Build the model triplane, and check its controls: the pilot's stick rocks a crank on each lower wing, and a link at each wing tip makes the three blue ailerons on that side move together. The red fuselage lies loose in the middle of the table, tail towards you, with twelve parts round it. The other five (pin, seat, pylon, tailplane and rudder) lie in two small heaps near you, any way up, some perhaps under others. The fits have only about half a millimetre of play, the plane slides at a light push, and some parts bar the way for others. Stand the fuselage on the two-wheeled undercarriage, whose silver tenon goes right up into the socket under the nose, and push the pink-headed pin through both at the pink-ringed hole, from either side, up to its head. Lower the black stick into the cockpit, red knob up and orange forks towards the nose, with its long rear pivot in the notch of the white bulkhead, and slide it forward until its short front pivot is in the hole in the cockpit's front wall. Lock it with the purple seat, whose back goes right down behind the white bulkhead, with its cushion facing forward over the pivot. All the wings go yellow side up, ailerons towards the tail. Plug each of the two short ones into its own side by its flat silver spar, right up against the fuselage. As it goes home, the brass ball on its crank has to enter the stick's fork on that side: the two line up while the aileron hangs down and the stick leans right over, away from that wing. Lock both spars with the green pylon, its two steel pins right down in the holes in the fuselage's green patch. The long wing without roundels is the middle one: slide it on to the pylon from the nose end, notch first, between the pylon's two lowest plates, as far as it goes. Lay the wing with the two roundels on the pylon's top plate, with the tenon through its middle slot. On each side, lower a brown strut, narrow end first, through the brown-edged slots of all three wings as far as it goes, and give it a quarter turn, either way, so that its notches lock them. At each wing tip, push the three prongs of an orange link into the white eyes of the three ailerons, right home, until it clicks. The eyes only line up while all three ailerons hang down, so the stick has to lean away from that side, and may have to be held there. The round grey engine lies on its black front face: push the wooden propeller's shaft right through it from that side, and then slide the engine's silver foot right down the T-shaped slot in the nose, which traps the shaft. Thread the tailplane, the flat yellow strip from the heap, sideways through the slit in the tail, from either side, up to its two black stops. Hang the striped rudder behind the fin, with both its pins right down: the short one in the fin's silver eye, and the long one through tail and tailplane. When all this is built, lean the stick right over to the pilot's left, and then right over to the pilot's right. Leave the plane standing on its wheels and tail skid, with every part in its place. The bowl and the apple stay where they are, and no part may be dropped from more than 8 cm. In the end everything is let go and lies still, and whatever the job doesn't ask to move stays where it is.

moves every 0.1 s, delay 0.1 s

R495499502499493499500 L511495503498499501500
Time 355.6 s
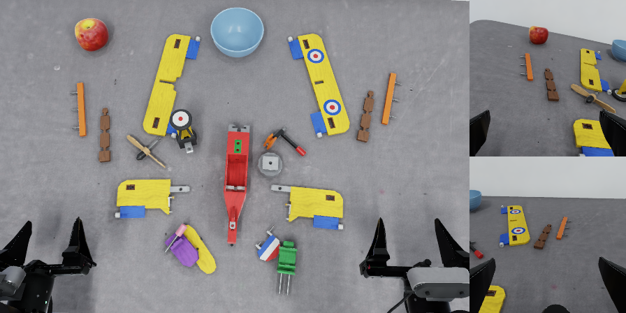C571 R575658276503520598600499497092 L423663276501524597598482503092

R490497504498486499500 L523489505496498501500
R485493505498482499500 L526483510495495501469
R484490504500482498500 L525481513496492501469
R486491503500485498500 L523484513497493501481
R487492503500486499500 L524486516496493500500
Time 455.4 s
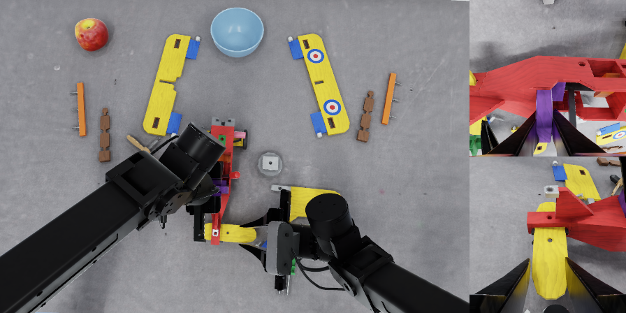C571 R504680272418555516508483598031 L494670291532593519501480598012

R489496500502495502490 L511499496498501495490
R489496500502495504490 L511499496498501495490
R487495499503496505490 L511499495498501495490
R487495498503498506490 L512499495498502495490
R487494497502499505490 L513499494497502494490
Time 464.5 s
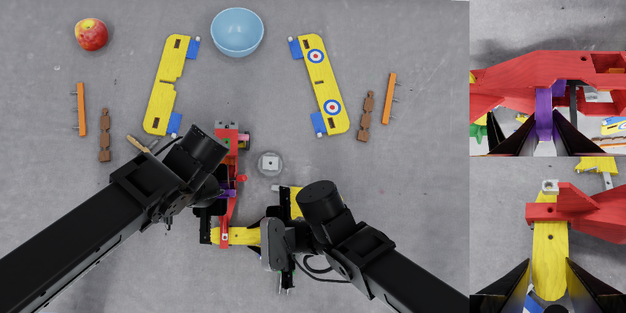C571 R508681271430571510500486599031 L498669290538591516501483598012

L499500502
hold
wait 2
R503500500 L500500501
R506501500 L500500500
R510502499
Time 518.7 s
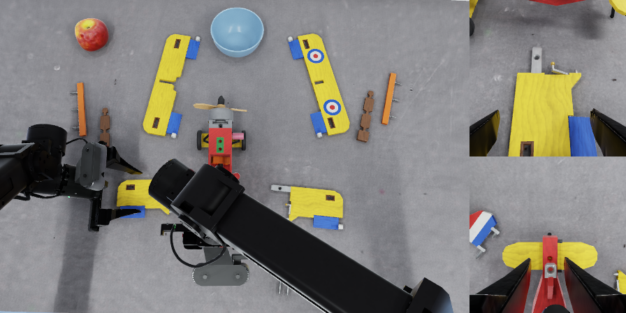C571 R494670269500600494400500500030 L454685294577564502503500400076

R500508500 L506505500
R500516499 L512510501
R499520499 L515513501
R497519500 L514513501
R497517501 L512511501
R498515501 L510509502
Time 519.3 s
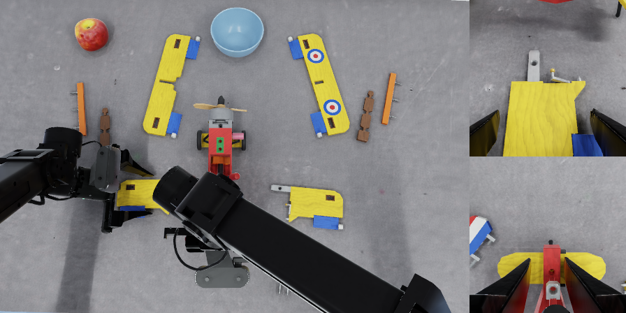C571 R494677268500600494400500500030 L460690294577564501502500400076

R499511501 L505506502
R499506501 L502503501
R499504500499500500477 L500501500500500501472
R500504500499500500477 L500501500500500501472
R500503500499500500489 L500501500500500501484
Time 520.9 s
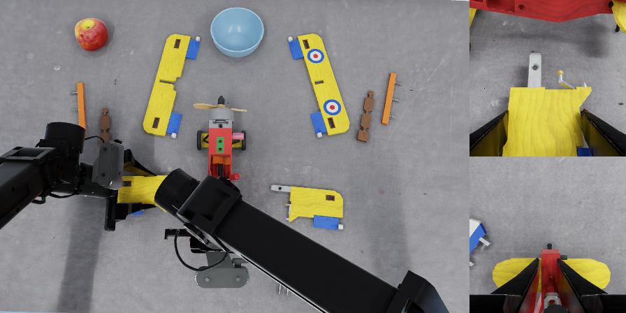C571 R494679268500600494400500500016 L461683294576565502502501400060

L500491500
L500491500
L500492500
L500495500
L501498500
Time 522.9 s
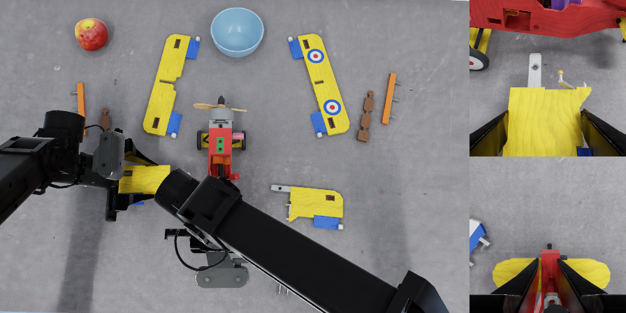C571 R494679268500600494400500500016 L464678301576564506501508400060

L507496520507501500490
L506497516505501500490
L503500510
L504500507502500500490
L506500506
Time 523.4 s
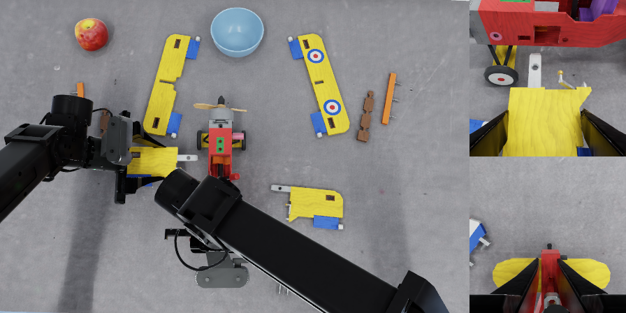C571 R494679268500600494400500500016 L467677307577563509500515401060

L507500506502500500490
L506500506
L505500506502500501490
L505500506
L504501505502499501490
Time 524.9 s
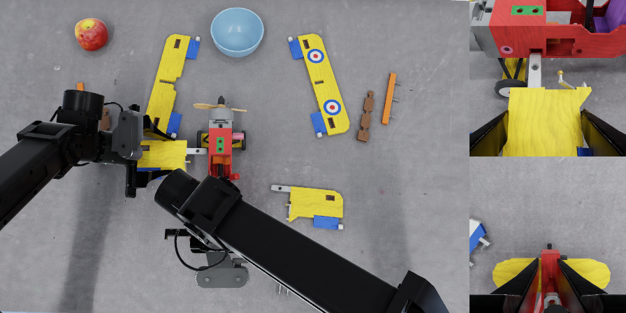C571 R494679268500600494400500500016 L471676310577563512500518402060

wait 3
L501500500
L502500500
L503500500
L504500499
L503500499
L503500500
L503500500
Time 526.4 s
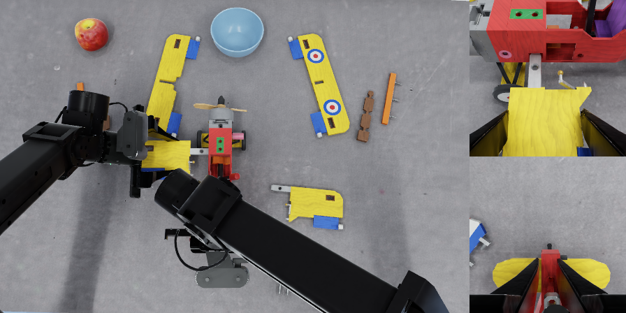C571 R494679268500600494400500500016 L473677310577563511500518402060

hold
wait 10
L504500500
L507499500
L511499500
L513499499
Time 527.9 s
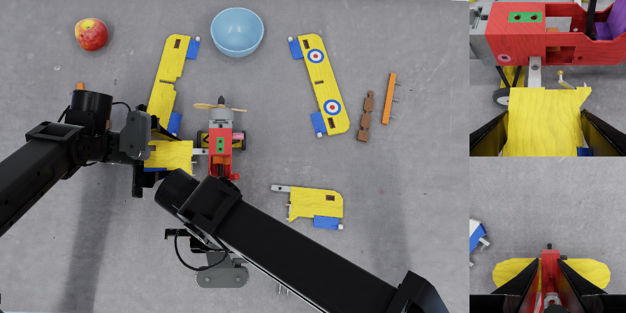C571 R494679268500600494400500500016 L475677310576564511499519402060

L514499499
L514499499
L511499499
L510499499500501498490
L509499499
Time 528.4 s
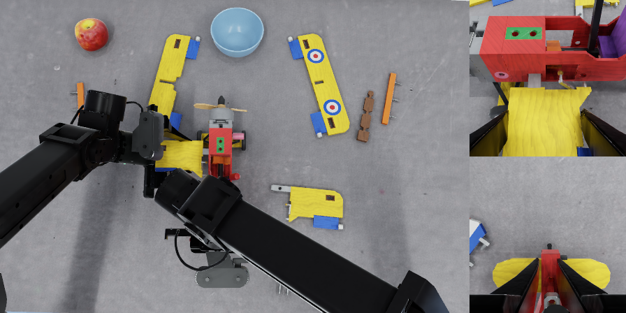C571 R494679268499600494400499500016 L480677310576564512499519402060

L509498499
L509498499
L510498498
L508498498
L505498499
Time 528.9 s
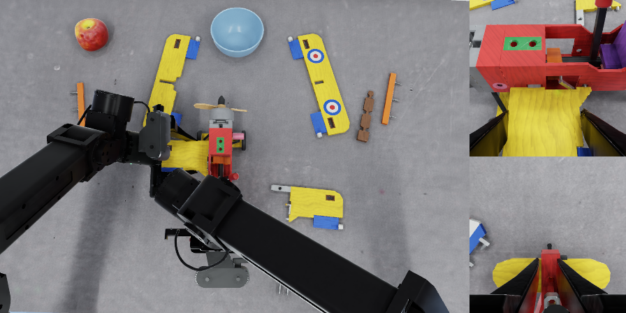C571 R494679268499600494400499500016 L482677310576564512499519402060

L502499499
L500499500499500499490
hold
hold
hold
hold
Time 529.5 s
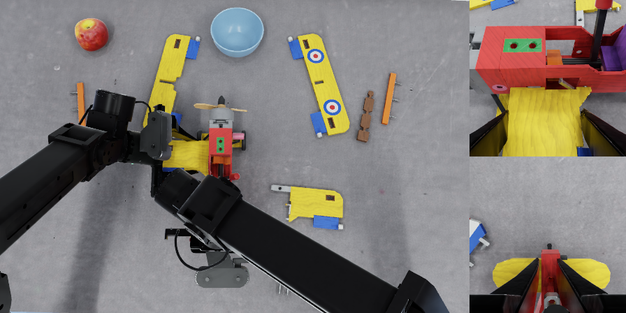C571 R494679268499600494400499500016 L482677310576564511499519402060

hold
hold
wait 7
R500500500 L500500500500500500514
R500499500 L500500500500500500514
L499501500500500501510
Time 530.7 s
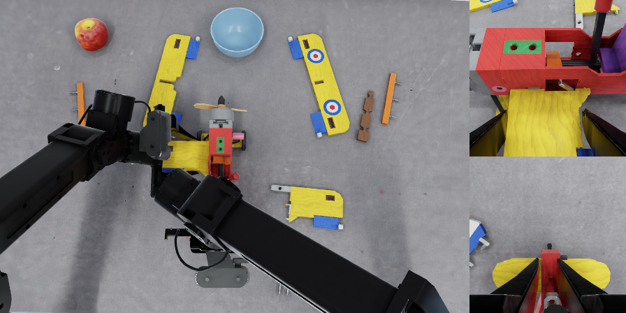C571 R494679268499600494400499500016 L483676310578562510498518402071

L497504501
R500499500501500500514 L497504501
R500499500501500500514 L497504501
R500499500501500500510 L498503501
R501497500
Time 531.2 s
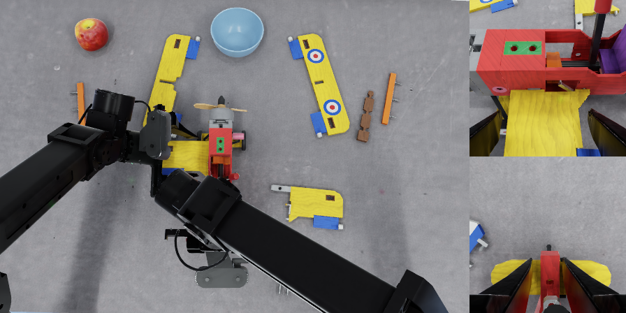C571 R494680268499600494400499500028 L482676310577563511499518402072

R501497500
R501498500
R501498500
hold
hold
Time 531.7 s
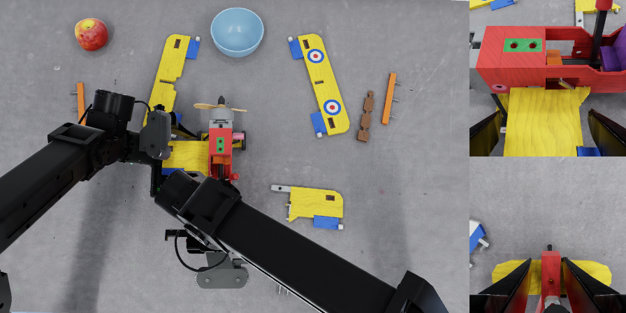C571 R494679268500600494400500500028 L482677310576564511499518402072

R500494500
R500490501
R500486501
R500486501
R501487500
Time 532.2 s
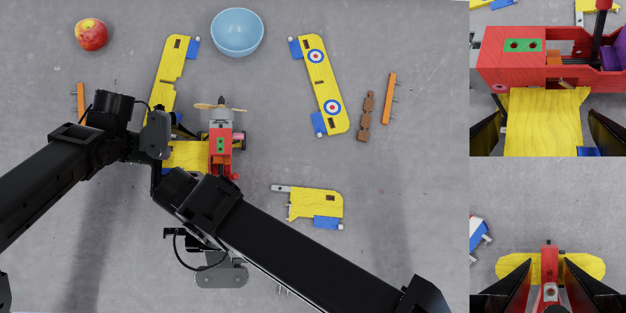C571 R494675269499600495400499500028 L482677310576564511499518402072

R502487500
R503487501499502500500
R504489502499504500500
R507491503498507501500
R509492504498509501500
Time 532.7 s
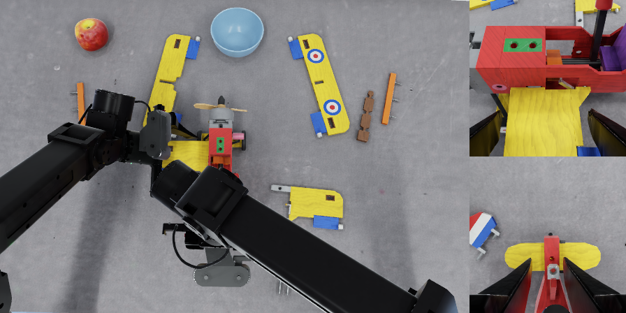C571 R495670269499600494400500504028 L482677310576564511499518402072

R510492504498510502500
R510494503498510502500
R511494504497511502540 L494494499
R511494504497513502540 L487489498
R513495504497515503533 L486482496499497500500
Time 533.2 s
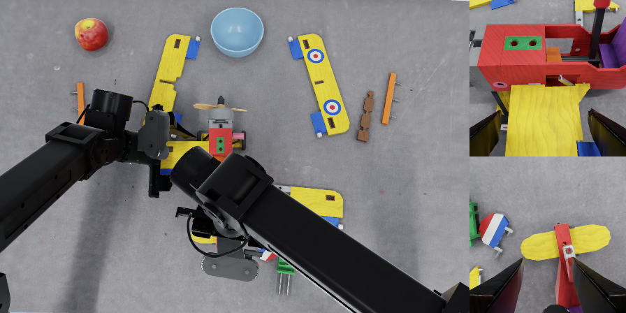C571 R501667272496600493402498522062 L480675310576564511499518402072

R514495505497516503514 L490478494498494500500
R515496508497518504500 L500475492494486502500
R517498509497520504500 L507474491490478505500
R521500510496524505500 L515475490487472506500
R523501512496527506500 L518477491486468506500
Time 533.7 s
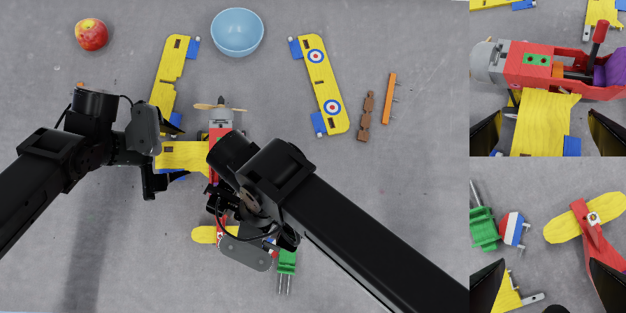C571 R510666275490599490414496550075 L480662307568569524522512403072

R526504514496532507500 L517482491485465506460
R529506516496535507500 L515485492485465506460
R531510518495537507500 L514487492486465506465
R532513519495539508500 L514490491487464506484
R532519520496539508500 L514493491487465506494
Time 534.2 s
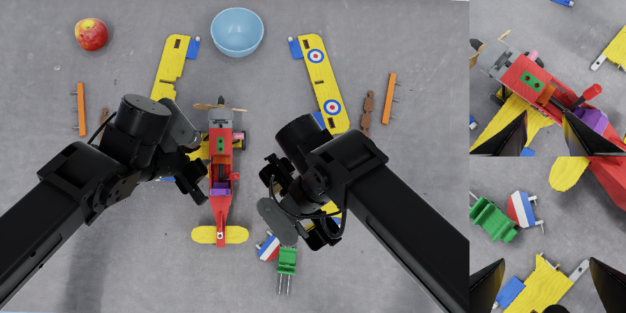C571 R527670282477597493455496589075 L489654302544582537566498425025

R531522521497539508500 L514495491487465506500
R524522518498532507500 L512498491488466506500
R518519516499525506500 L512501490489466506500
R511513512500517505500 L510505490489468506500
R507509510500513504500 L510507490490469506500
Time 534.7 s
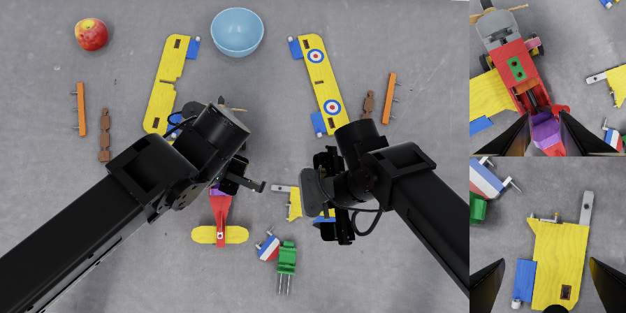C571 R541680287470595501502499600075 L498653298517592535594495467025

R503506507500508504500 L507509492492474506500
R501504506500505503500 L504509493494479505500
R499502505500502503500 L501506496496485503500
R498501503 L501503498498489503500
R498500503 L501502499499493502500
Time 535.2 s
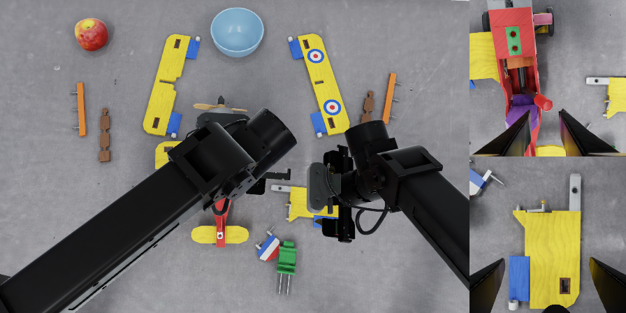C571 R542682288468595502509501600075 L501657295502596527600499495025

R498499503 L500502499500495502500
R498500503 L499500500501497501500
R498500503
R498500502
hold
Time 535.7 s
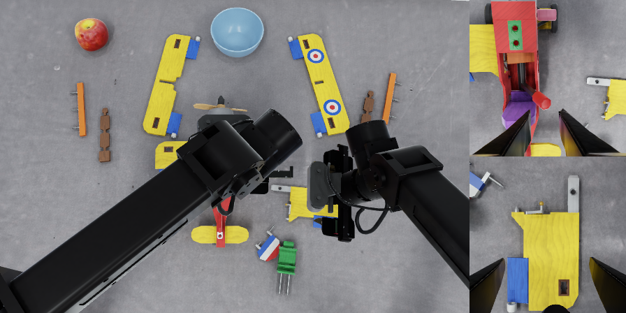C571 R542682289467594503510500600075 L501657295501597525600499499025

hold
hold
hold
hold
hold
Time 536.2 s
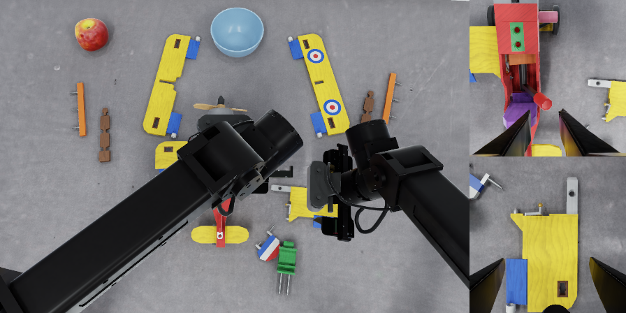C571 R542682289466594503509500600075 L501657295500596527600500500025

L500508502
L500515504500499500500
L499517504
L497515505
L490509504
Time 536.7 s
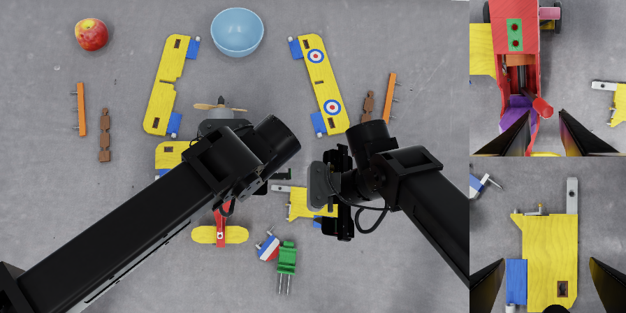C571 R542682289466594503509500600075 L501663295499597526600501500025

L484504503
L480501503
L482501502
L485501501
L492500500
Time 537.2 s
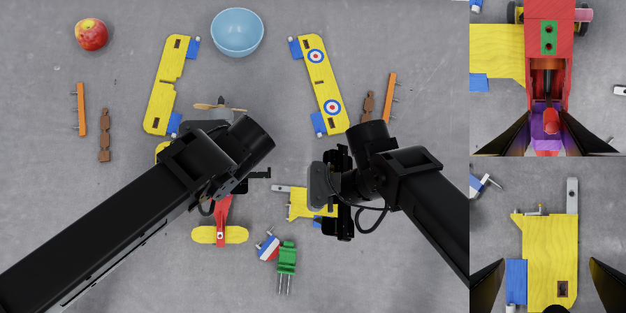C571 R542682289466594503509500600075 L492664296499596527600501502025

L493500500
L493501500
L492500500
L493500500
L496500500
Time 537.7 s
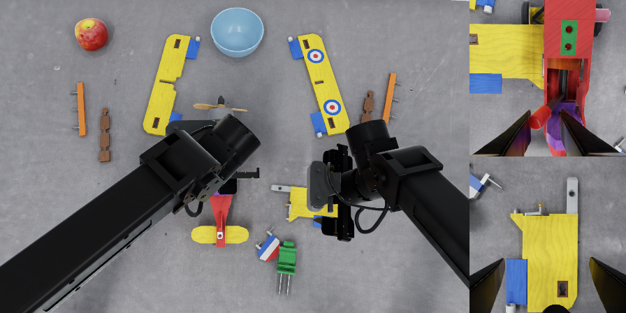C571 R542682289466594503509500600075 L488664296499596527600501502025

L496500500
L495500500
L496500500
hold
hold
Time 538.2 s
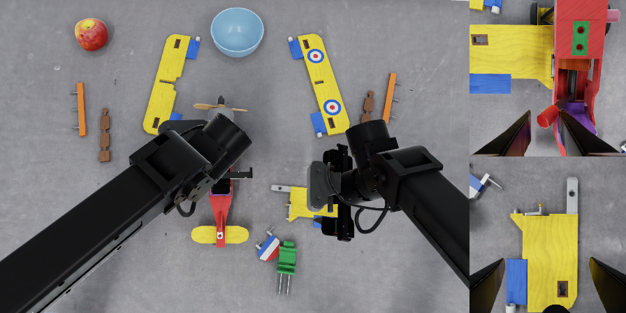C571 R542682289466594503509500600075 L486664296499596527600501502025

hold
hold
hold
hold
hold
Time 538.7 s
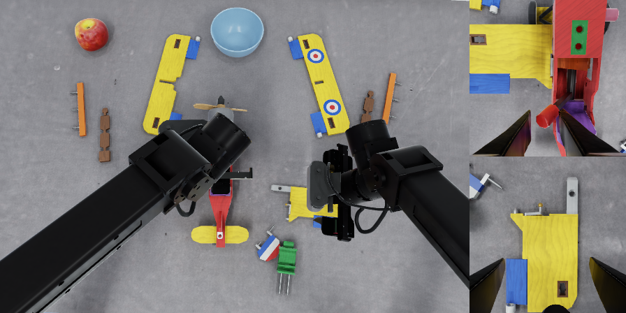C571 R542682289466594503509500600075 L486664296500596527600500501025

R502501500501500506500 L500495499
R504502500501500512500 L501489498
R505501501502500516500 L503483495501500500500
R503499502504499518500 L506481491503500500500
R503499501504499519500 L510491486507500501534
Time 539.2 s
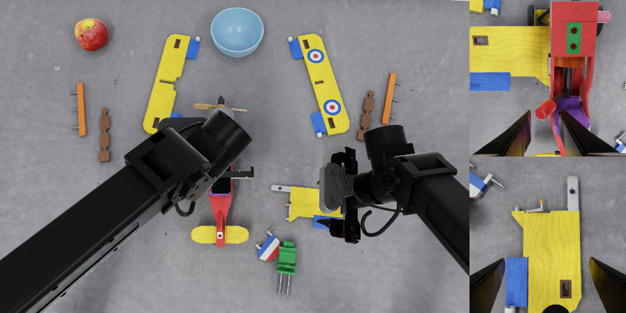C571 R543684289450587504510501599075 L488659294501596528600499500025

R503499501503499518500 L512501485509499501534
R501499501502499511500 L509504491507498500521
R499498501501499505500 L507506496506498500500
L505508498506498500500
L506510497505499500500
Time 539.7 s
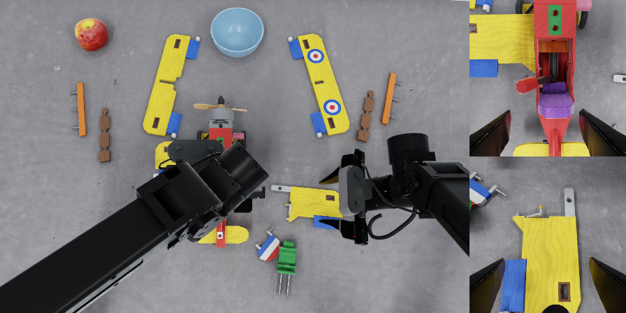C571 R544684289437577506509500600075 L492662289500593537600500499058

L505508498504498500500
L504505499504498500500
L503505499503499500500
L503505499503499500500
L503505499503499500500
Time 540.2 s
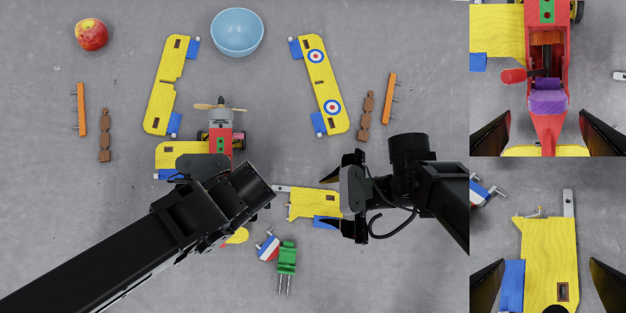C571 R544684289437577506510500600075 L493666288500592540600500500058

L503504499503499500500
L502501500
hold
hold
hold
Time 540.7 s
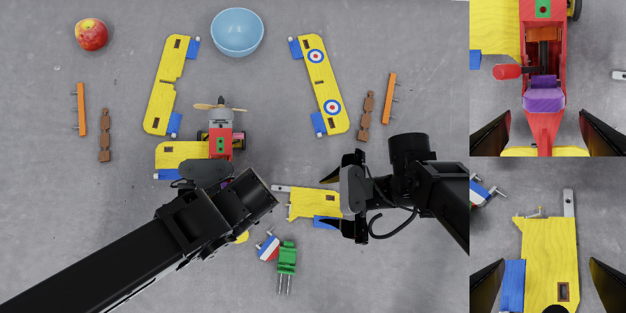C571 R544684289437577506510500600075 L494667287500591542600500500058

R495507500 L500506504
R490513501 L500514507
R487515501 L500517509
R488514502 L500517510
R490513502 L500513509
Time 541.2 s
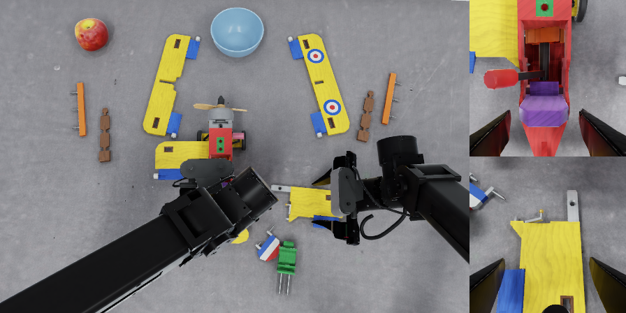C571 R540688289436577506509500600075 L494672290499591542600500501058

R492512502 L500511507
R496507502 L500507504
R499503502 L501503501
R500502501501501499472 L501501500500500500474
R500502500500501499472 L500501500500500500475
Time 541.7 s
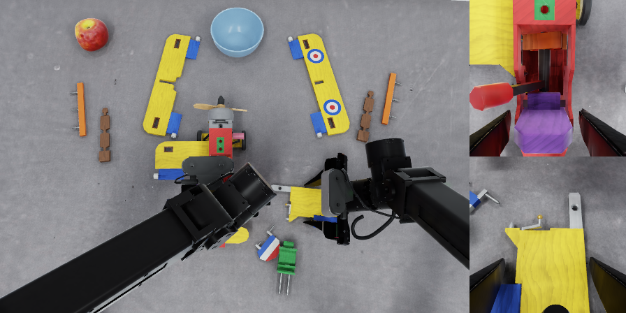C571 R538691289436576506509500600064 L494675292499590543600500501047

R501502500500501499484 L500500500500500500485
R501502500500501499489 L500500500500500500489
R501501500500500499489 L500500500500500500489
R501501500500500499489 L500500500500500500489
R501493500
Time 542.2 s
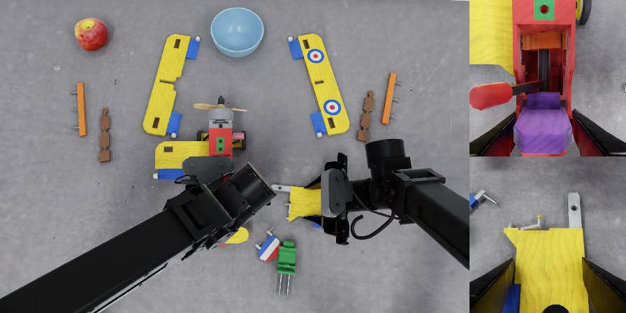C571 R538691290436576506510500599060 L494675292499590543600500501044

R501485500
R500485500
R498485500
R498486499
R498485500
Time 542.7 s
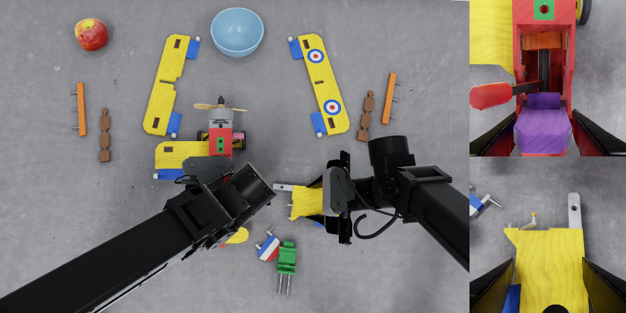C571 R538686289438578506510500599060 L494675292499590543600500501044

R499487501
R499488501
R499488501
R498488501
R498489501
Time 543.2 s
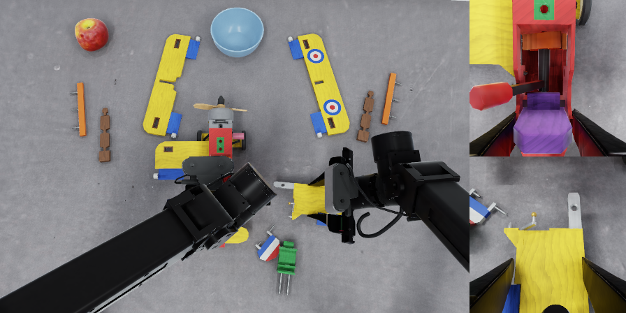C571 R538682289438578506510500600060 L494675292499590543600500501044

R499491501
R499494501
R498495501
R498495501
R498496501
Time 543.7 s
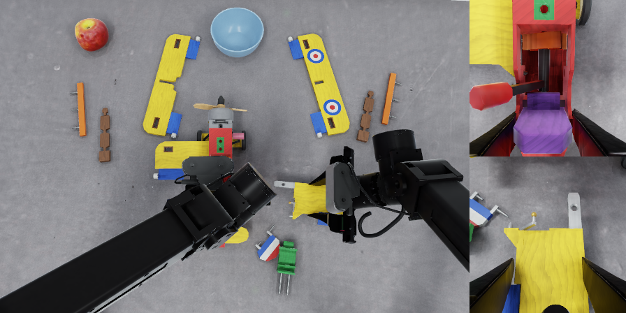C571 R538681289438578506510500599060 L494675292499590543600500501044

R498496501
R499496501
R498497501
R499498500
hold
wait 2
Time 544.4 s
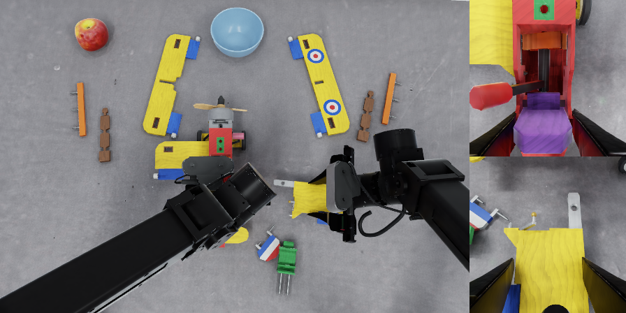C571 R538680290437577506510500600060 L494675292499590543600500501044

hold
R493498510503499500490
R486497519505497500490
R480496527507496500490
R479497530508496499490
R484498524506497499490
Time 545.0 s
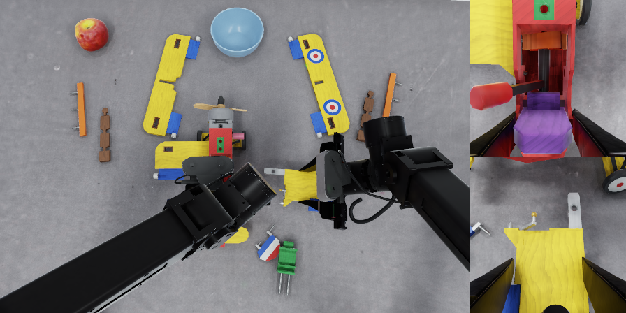C571 R531678298435576509505492600060 L494675292499590543600500501044

R486500521505497499490
R487501518504498498490
R487500517505498498490
R490500515504498499490
R495502510
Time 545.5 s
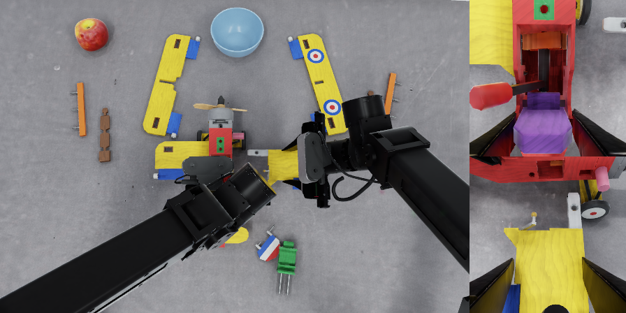C571 R525676307435575512500485599060 L494675292499590543600500501044

R495503506
R492503505502500499490
R492503505
R493503506
R494503505501500498490
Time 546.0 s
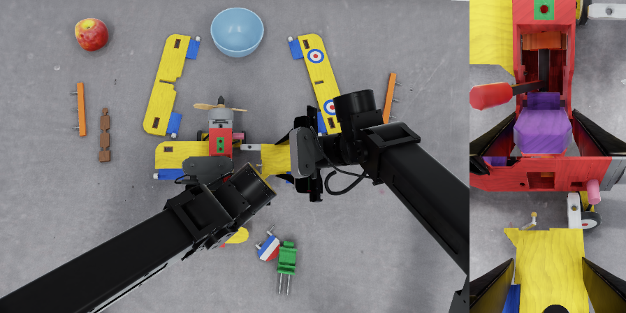C571 R522676308434574513500483599060 L494675292499590543600500501044

R493503505
R494503505
R497504504
R500504503
R501504503
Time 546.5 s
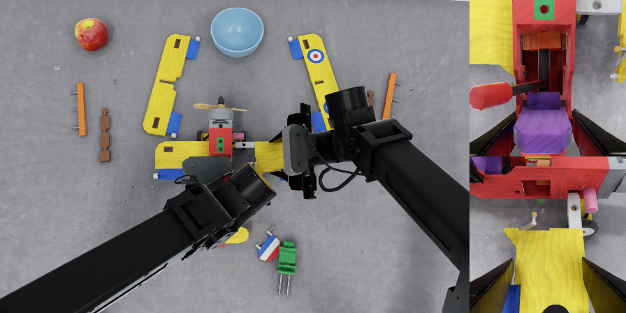C571 R519676309435575513499482598060 L494675292499590543600500501044

R500504503
R500504502
R501503503
R500502502
hold
hold
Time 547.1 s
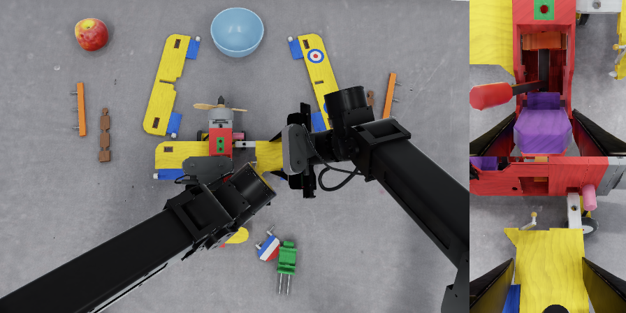C571 R520677310435575513499482598060 L494675292499590543600500501044

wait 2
R499500500
R498500500
R497500500
R497500500
R498500500
R498500500
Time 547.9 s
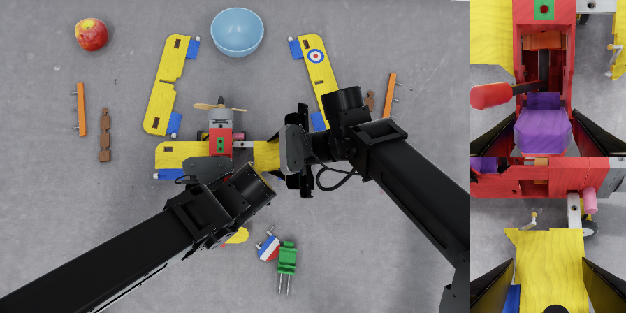C571 R518677310436575513499482598060 L494675292499590543600500501044

R498500500
R497500500500499500490
R497500500
R498500499
hold
